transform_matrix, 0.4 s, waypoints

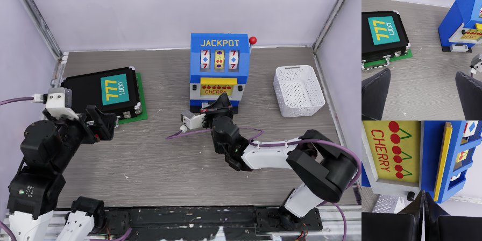R 359 -109 194, 99 12 -11, 10 3 99, 0. L 211 244 338, 94 -23 -24, -16 -95 28, 89. Camera -168 15 970, 49 1 -87, -1 -100 -2
right matrix: -0.122 0.104 0.987 0.359 0.992 0.030 0.120 -0.109 -0.017 0.994 -0.107 0.194; gripper: 0.000
left matrix: 0.295 -0.155 0.943 0.211 0.228 -0.947 -0.227 0.244 0.928 0.282 -0.244 0.338; gripper: 0.089

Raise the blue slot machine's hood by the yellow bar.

right matrix: -0.123 0.108 0.986 0.394 0.992 0.027 0.121 -0.107 -0.014 0.994 -0.111 0.199
left matrix: 0.294 -0.155 0.943 0.211 0.229 -0.947 -0.227 0.244 0.928 0.282 -0.243 0.338
